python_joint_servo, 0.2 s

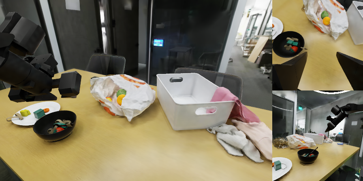R joints 3 78 80 -51 -2 -17, 363 25 254, 66 7 -75, 29 -94 16, 65. Camera 105 -319 455, 84 33 -44, 37 -93 0
arm.servo_j([0.054, 1.354, 1.402, -0.893, -0.035, -0.290])
arm.gripper.move(0.065)

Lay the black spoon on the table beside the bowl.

arm.servo_j([0.113, 1.481, 1.512, -1.000, -0.031, -0.491])
arm.gripper.move(0.059)
